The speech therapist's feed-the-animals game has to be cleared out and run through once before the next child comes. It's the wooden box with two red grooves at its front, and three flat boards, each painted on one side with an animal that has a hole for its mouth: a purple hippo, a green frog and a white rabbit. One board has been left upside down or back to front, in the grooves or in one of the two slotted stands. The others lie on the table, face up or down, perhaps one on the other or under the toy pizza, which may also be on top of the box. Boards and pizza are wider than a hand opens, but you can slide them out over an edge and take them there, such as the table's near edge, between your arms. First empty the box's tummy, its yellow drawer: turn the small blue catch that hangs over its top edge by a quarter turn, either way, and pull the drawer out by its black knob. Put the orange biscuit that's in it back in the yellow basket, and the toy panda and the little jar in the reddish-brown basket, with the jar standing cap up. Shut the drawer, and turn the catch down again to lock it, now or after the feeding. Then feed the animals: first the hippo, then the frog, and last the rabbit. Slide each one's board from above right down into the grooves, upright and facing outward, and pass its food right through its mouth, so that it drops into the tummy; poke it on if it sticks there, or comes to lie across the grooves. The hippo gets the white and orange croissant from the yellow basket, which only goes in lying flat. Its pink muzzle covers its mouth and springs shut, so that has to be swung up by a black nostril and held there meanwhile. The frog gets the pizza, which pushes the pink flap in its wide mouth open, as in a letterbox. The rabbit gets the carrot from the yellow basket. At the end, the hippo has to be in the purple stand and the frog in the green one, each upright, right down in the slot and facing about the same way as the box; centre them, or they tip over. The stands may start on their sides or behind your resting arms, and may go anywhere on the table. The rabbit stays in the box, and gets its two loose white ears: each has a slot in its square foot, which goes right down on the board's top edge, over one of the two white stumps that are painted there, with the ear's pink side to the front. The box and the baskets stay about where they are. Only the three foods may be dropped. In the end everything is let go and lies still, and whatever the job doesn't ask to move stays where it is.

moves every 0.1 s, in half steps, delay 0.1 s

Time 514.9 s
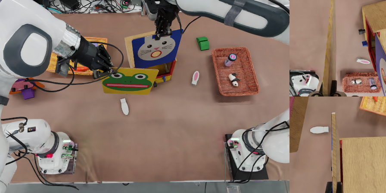C569 R512645370477597492473501596006e616589295 L472640328552585501498500600005e396609217

R498504500
R496504500
R496502500
R496502500
R496502500
R496502500
R496502500
R496502500
R494518504
R494534506
R494548506
R494556506
R496558506
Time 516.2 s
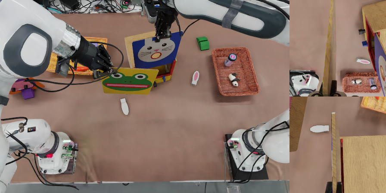C569 R512651370478597492473502596006e616589295 L472640328552585501498500600005e396609217

R496556504
R496554502
R496552502
R496552502
R496552502
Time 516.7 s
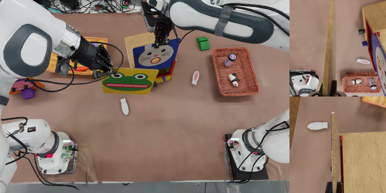C569 R512661370479597492473502596006e616589295 L472640328552585501498500600005e396609217

R496552502
R496554502
R494554502
R494550502
R494536502
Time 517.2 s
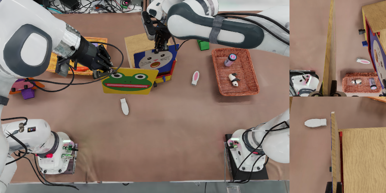C569 R513672370479597492473502596006e615589296 L472640328552585501498500600005e396609217

R494530502
R494524500
R494518500
R492516500
R492516502
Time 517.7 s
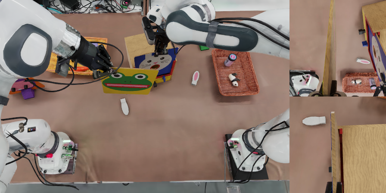C569 R513676370479597492473502596006e615590296 L472640328552585501498500600005e396609217

R492516502
R492520502
R492522502
R492520502
R492514502
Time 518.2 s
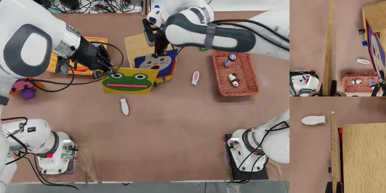C569 R513679370479597492474502596006e614590296 L472640328552585501498500600005e396609217

R492508502
R494504502
R494502502
R494502502
R496500502
